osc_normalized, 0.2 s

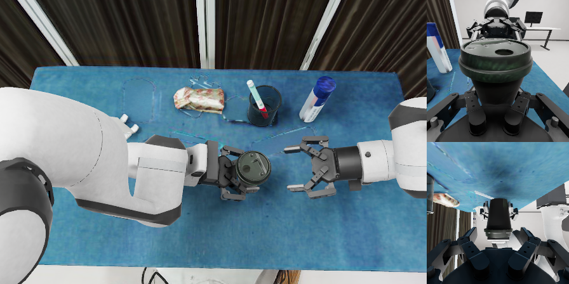R 452 -154 147, -9 93 -35, -100 -10 1, 85. L 446 -81 79, 8 -93 -35, -100 -9 0, 59. Camera 210 2 845, 38 4 -92, 11 -99 0

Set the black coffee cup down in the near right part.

[-0.008, 0.072, -0.025, 0.000, 0.000, 0.000, -0.99, 0.000, 0.000, 0.000, 0.000, 0.000, 0.000, -0.39]
